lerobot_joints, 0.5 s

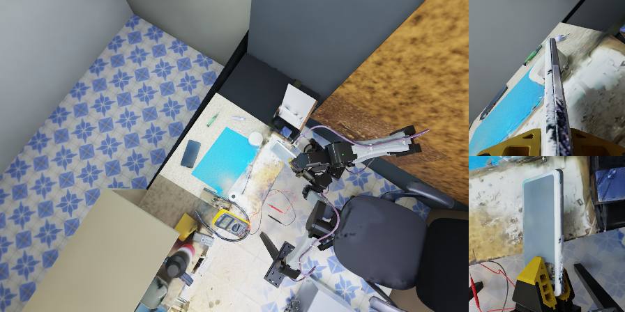R joints 42 78 69 -67 19 50, 236 -165 185, 39 -7 -92, -17 -99 0, 92. L joints -82 146 74 68 -72 43, 228 -158 49, 98 -17 -2, -13 -67 -73, 11. Camera 389 137 1120, 9 -14 -99, -84 -54 0
{"right_j1.pos": 42.5, "right_j2.pos": 77.5, "right_j3.pos": 69.0, "right_j4.pos": -66.9, "right_j5.pos": 18.6, "right_j6.pos": 49.9, "right_grip.pos": 99, "left_j1.pos": -81.6, "left_j2.pos": 146.4, "left_j3.pos": 74.1, "left_j4.pos": 67.7, "left_j5.pos": -71.6, "left_j6.pos": 42.6, "left_grip.pos": 11}

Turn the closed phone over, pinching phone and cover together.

{"right_j1.pos": 42.5, "right_j2.pos": 77.5, "right_j3.pos": 69.0, "right_j4.pos": -66.9, "right_j5.pos": 18.6, "right_j6.pos": 49.9, "right_grip.pos": 100, "left_j1.pos": -81.4, "left_j2.pos": 142.5, "left_j3.pos": 72.1, "left_j4.pos": 68.2, "left_j5.pos": -71.5, "left_j6.pos": -34.3, "left_grip.pos": 0}
